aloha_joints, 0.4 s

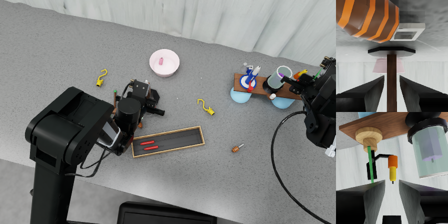R joints -13 108 57 24 0 10, 502 -372 185, 84 -21 -49, 31 94 14, 20. L joints -19 134 46 65 -6 -2, 466 110 50, 88 -20 -43, 22 98 0, 27. Camera 133 12 743, 36 2 -93, 11 -99 2
[-0.340, 2.336, 0.808, 1.126, -0.107, -0.039, 0.33, -0.232, 1.881, 0.991, 0.416, 0.006, 0.171, 0.24]

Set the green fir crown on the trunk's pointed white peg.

[-0.354, 2.194, 0.631, 1.129, -0.131, -0.102, 0.34, -0.232, 1.881, 0.991, 0.416, 0.006, 0.171, 0.24]
